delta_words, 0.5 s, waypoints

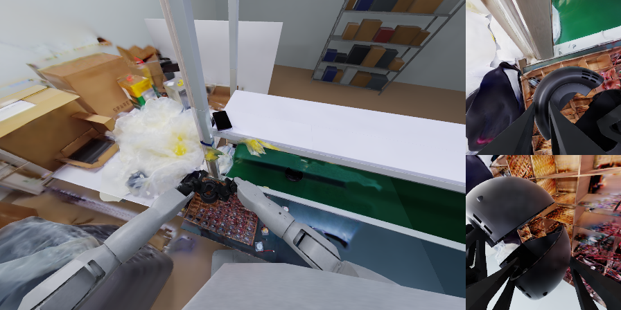R -117 841 303, -65 76 -2, 70 60 -39, 70. L -202 810 371, 19 82 54, 84 15 -52, 19. Base. Camera 959, 0 80 60, 100 0 0

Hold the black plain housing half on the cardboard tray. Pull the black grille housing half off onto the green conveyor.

R right 26 up 14 near 17 tipaway 0 close 5 L left 2 up 7 near 1 tipaway 0 close 6 B500500500
